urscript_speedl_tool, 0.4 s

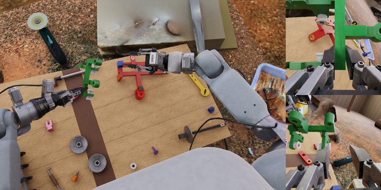R -67 856 422, -98 15 14, 8 -39 92, 33. L -214 912 332, 76 38 53, 61 -69 -39, 15. Camera 1213, 0 95 32, 100 0 0

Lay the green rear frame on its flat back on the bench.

speedl(in_tool([-0.004, -0.001, -0.002, 0.00, -0.01, 0.00]), a=5) # right
rq_move(175) # right
speedl(in_tool([0.020, 0.133, 0.125, -0.53, 0.22, -0.36]), a=5) # left
rq_move(255) # left
